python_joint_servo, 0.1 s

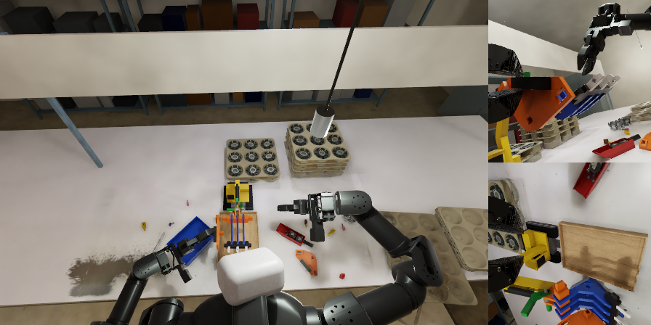R joints -84 -74 68 -112 25 -50 47, 452 -176 318, 39 49 -78, -19 87 46, 30. L joints 12 48 1 -108 -70 -43 30, 397 132 251, 45 -88 16, 33 0 -95, 16. Camera -57 16 1258, 64 -3 -77, -5 -100 0
right.servo_j([-1.467, -1.290, 1.195, -1.956, 0.438, -0.872, 0.823])
right.gripper.move(0.030)
left.servo_j([0.207, 0.829, 0.016, -1.878, -1.225, -0.744, 0.525])
left.gripper.move(0.016)

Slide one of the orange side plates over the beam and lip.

right.gripper.move(0.031)
left.servo_j([0.201, 0.825, 0.008, -1.880, -1.227, -0.740, 0.520])
left.gripper.move(0.000)
